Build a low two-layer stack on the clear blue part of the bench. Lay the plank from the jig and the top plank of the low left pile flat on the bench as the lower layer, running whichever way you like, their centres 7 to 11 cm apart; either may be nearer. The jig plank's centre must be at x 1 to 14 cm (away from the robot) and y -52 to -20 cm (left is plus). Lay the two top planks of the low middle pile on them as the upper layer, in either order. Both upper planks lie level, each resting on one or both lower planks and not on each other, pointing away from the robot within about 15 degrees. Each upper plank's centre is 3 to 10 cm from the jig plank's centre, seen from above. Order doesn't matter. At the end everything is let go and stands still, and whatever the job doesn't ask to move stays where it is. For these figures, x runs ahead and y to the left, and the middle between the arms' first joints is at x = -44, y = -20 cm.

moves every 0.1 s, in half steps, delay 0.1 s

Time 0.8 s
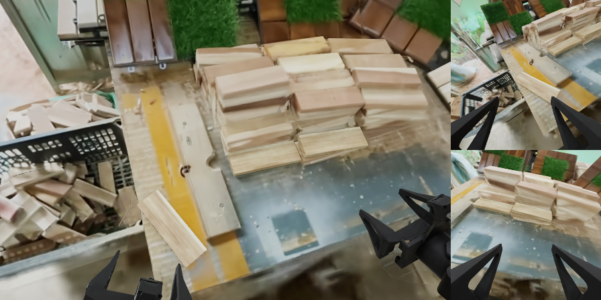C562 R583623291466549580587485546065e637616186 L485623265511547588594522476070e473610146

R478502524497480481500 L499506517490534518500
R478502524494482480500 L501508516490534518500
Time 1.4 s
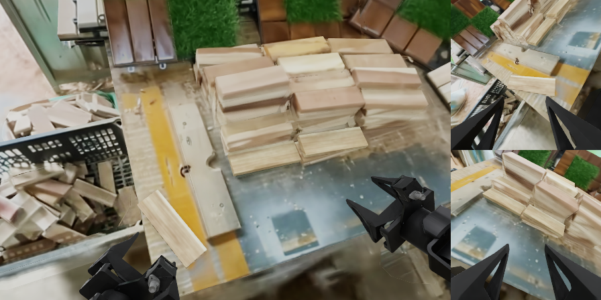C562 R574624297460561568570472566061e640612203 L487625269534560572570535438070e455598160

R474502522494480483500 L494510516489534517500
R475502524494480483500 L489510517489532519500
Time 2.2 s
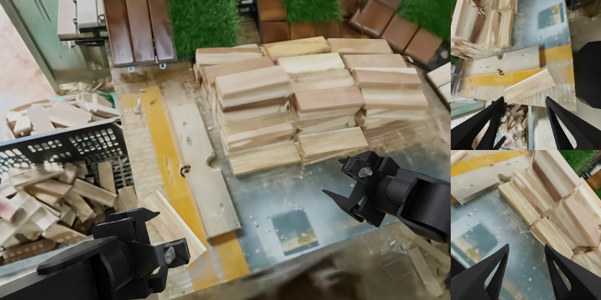C562 R562624302458574552541465584061e637603223 L488627274546577544523537410070e446582183

R479504523495482482500 L494508513489534519500
R478504521494482483500 L498506516490534518500
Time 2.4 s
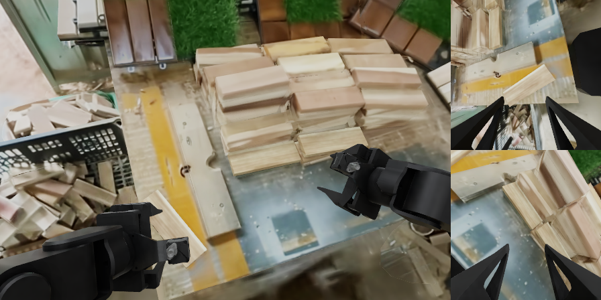C562 R560625304459578548533463587061e635600229 L487628275546581536509536407070e446577190

R473502520492482484500 L503506515489534517500
R472500523494482483500 L506508513488534518500
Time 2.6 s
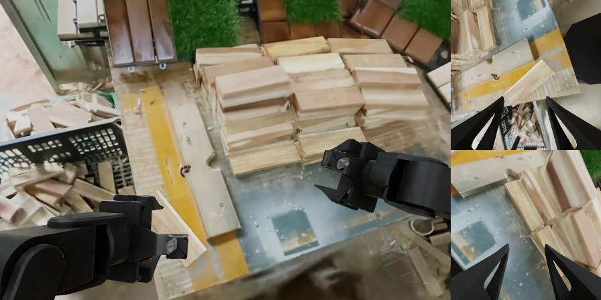C562 R559625306462582543524464590061e634596234 L486628276545585528496533406070e445570196

R466500522495482484500 L510508515488536518500
R458502516493480485500 L510510515489536519500
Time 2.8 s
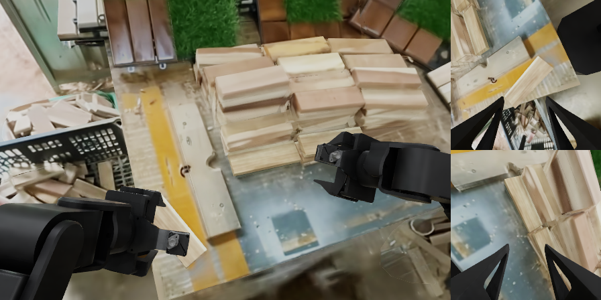C562 R558625309464584540516464592061e631592239 L487628277543589518481528406070e447564203

R458502516492480484500 L504510514489534519500
R464502518494480483500 L506510513489534519500
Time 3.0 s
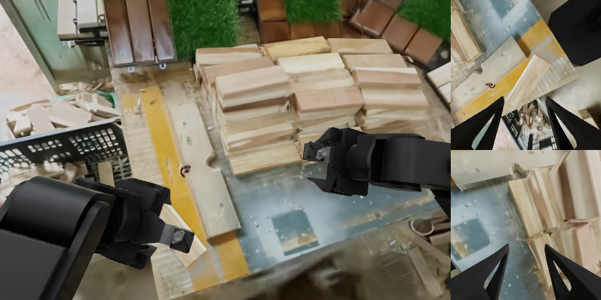C562 R554626310466587535507466594061e628588243 L488629279539591510468524408070e449557210

R464500518495480484500 L502510513490536521500
R467506519494482483500 L504510514490536521500
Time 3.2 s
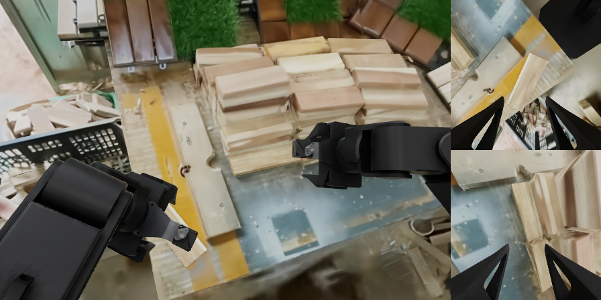C562 R551625311468590530498467594061e624584248 L488630280534594502455519413070e453552217

R467508519494482483500 L502510513490534521500
R477504512497490488500 L501506509493520512500
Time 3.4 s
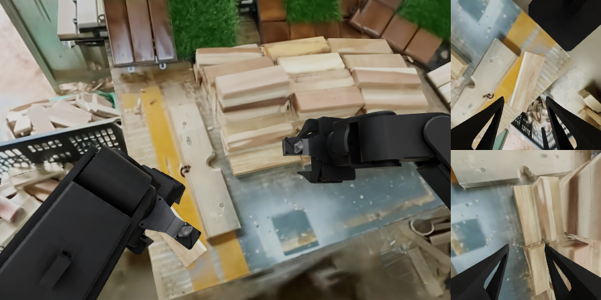C562 R548626313471592526490470595061e619579252 L489631281528596495443512419070e458548222

R483506511497492488500 L498506508495516510500
R485512507497488488500 L495506508495518510500
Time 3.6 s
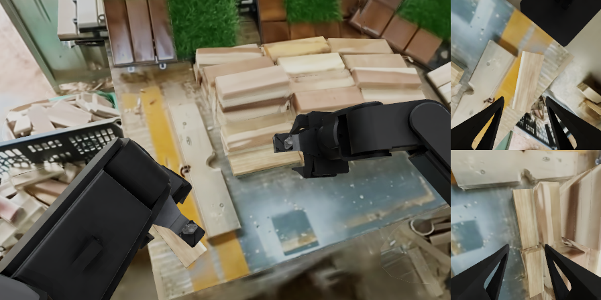C562 R547627314474593524485472595061e616575254 L488632281524597491437509423070e461546225

R483508511497490488500 L499504510494520513500
R482498509500492493500 L507500510497514509500
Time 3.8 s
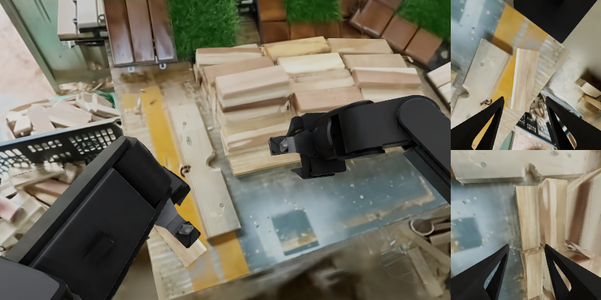C562 R546628314475594522482473594061e614573256 L488632282521597489433506426070e463545227

R485502507498494494500 L504500509498510508500
R487508506497496492500 L498502508497510507500
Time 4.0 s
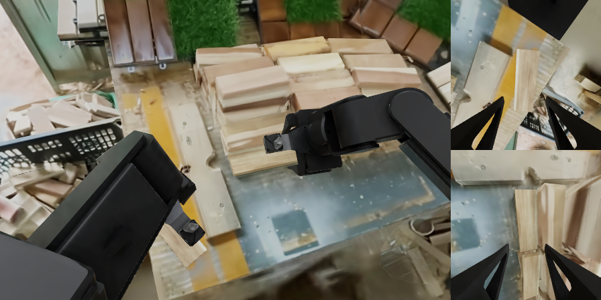C562 R545628315476595521479474594061e611570257 L489633282518598487430504429070e466544229

R484506508500496493500 L499502510497512507500
R480502506501494494500 L502500511498510508500
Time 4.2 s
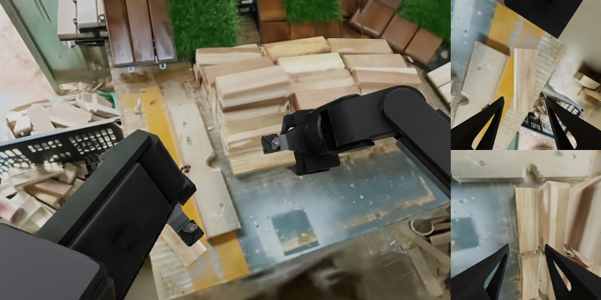C562 R544629316477595520478475594061e609568258 L488633283516598485427502432070e467544230

R491500504499496496500 L503498508499506506500
R495498503 L502496506
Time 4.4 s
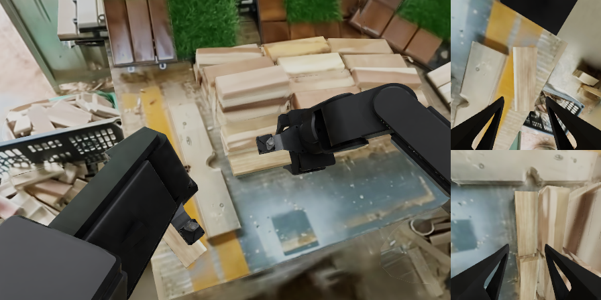C562 R543630316478596519476475594061e607567259 L489633283514598485425500433070e469544231

R496496505 L499496506
R494496502 L501496504
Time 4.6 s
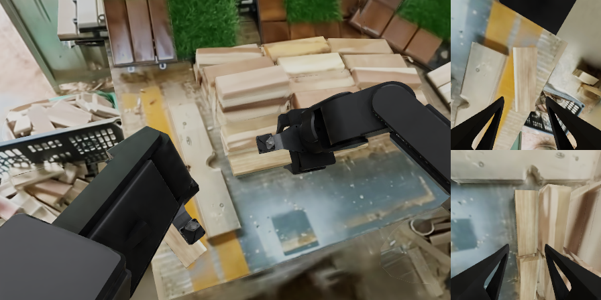C562 R543630316478596519476476594061e607567259 L489633283514598485425500433070e469544231

R491494501 L501496504
R491494501 L502498503
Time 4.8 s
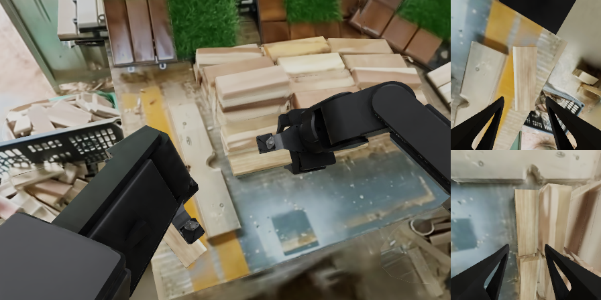C562 R543630316478596519476476594061e606566259 L489633284513598485425500434070e469543231

R491494501
R497498502
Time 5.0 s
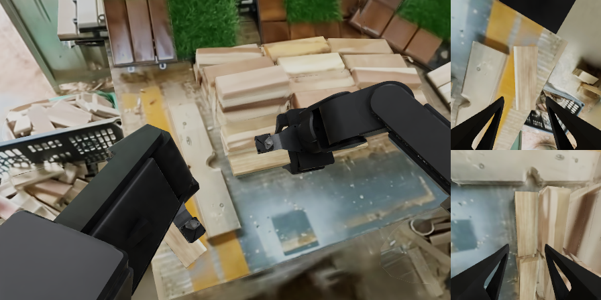C562 R542629316478596519476475594061e606566259 L489633284513598485425500434070e470543231

hold
hold
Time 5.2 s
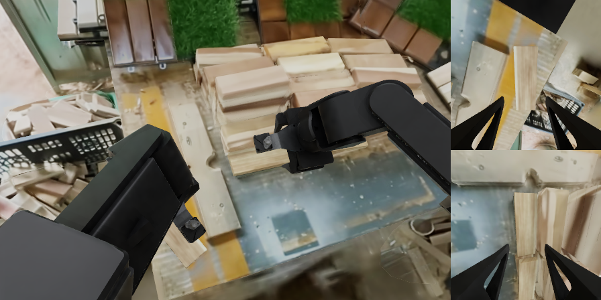C562 R542629316479596520475475594061e606566259 L489633284513598485425500434070e470543231

hold
hold
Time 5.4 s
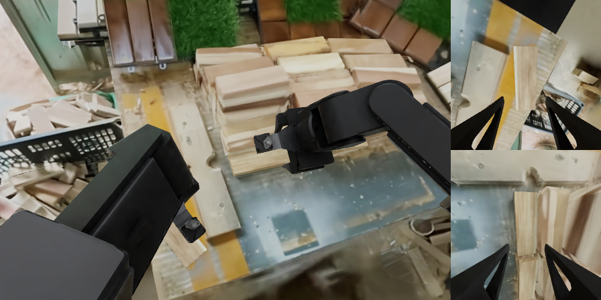C562 R542629316479596520475475594061e606566259 L489633284513598485425500434070e470543231

R503520501 L507518488
R507540500503498501500 L514538477
R511548498 L518550472
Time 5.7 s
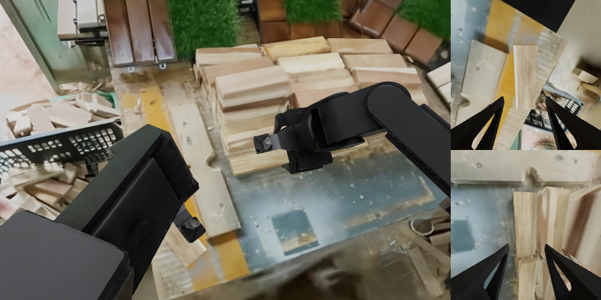C562 R542632317478595521475473593061e605566259 L488634284511598487425499433070e470545231

R509548496 L520560468494502494500
R507544500 L512548482
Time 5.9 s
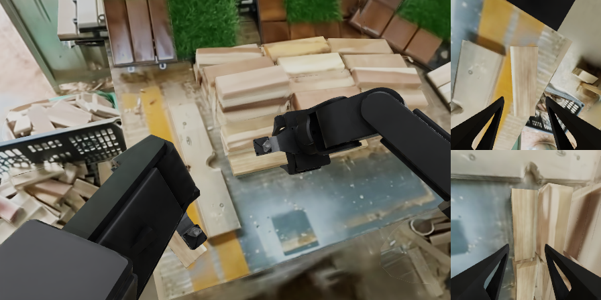C562 R543636318478595522475473593061e604566259 L490641281513598484425499434070e470548230

R502538499 L508536497
R501528502 L501524502
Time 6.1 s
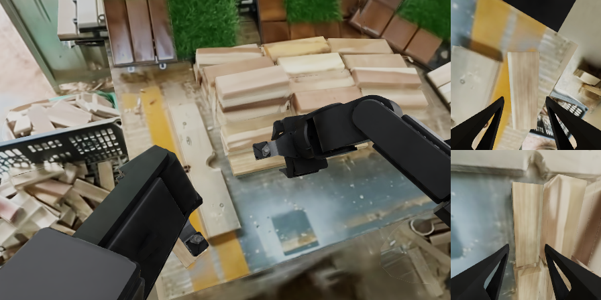C562 R543640317478595520474474593061e601565259 L491643282513598485425500434070e472550231

R501516509 L497520499
R504510509 L497516495
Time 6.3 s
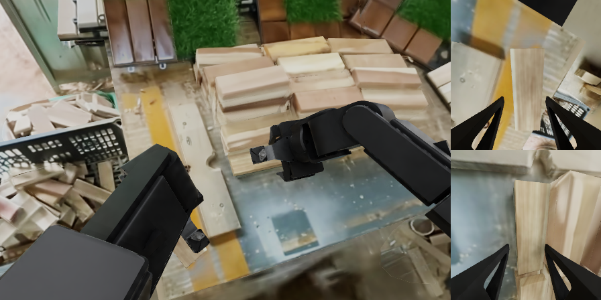C562 R543641318478595520474474593061e600564259 L491643283513598485425500434070e473550231

R502512503 L499514491
R503510501 L502512489
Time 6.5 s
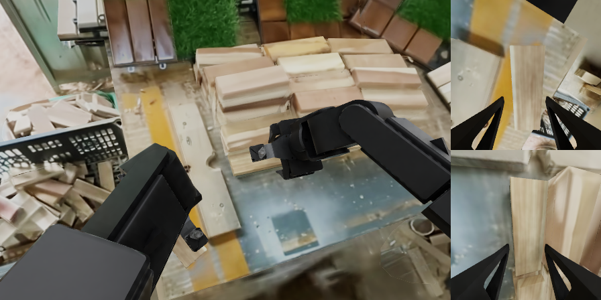C562 R543642318478595520475474593061e598563259 L490643283513598485425500434070e473550231

R503506501 L502512489
L502512489
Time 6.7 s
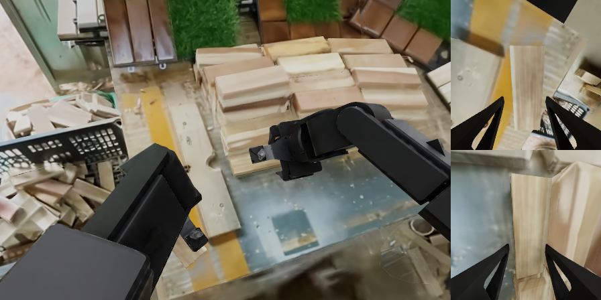C562 R543643318479596520475475593061e598563259 L490643283513598485425500434070e473551231

L502512489
R498500501500498500473 L502510492499500498465
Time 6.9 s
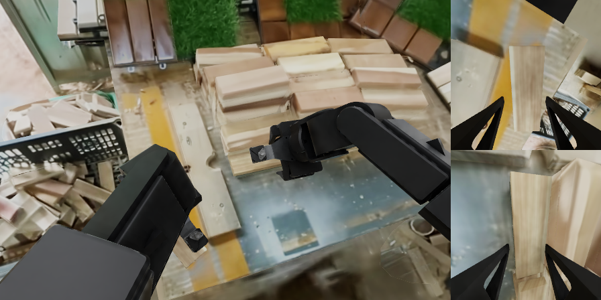C562 R543643318479596520475475593061e597563259 L490644282513598485425500434070e473551231

R497500499500498500473 L501504497500500500465
R500500500500500500484 L499500498500500500477
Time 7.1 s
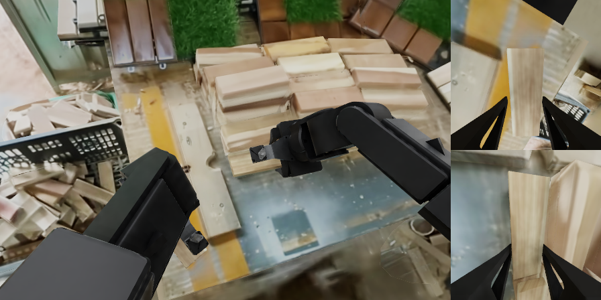C562 R543643319479596520474474593049e597563259 L491645281513598484425499434047e473551231

R499500498500500500486 L500498500500500500488
R499500498500500500486 L498500501500498500488
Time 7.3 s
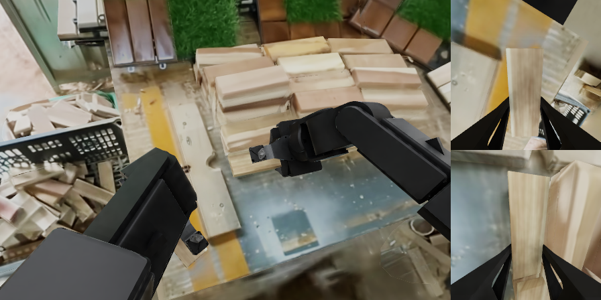C562 R543643319479596520474474593049e597563259 L491645281513598484425499434047e473551231

R501502497498500501486 L500500500502500499488
R495494496 L499490498
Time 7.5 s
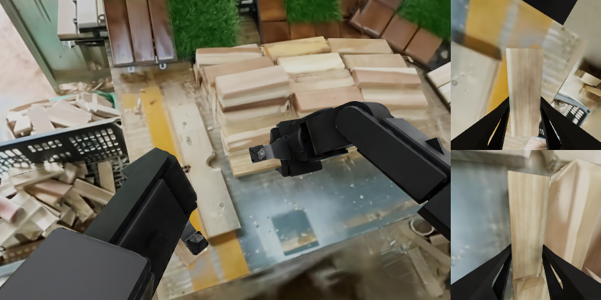C562 R543643319479596520474474593049e597563259 L491645281513598484425499434047e473551231

R492488495 L501482497
R486472485 L503466498
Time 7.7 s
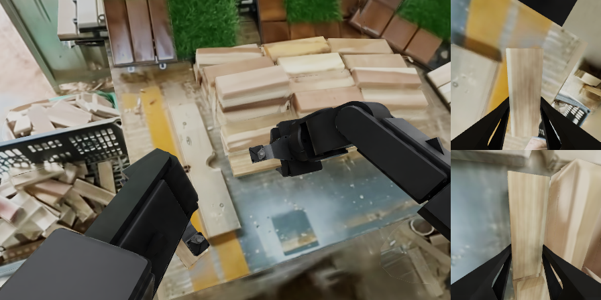C562 R543642318481596520474475593049e597563259 L491645280513598483424499435047e472551231

R480456480 L503452501
R482454476501496509490 L512442507
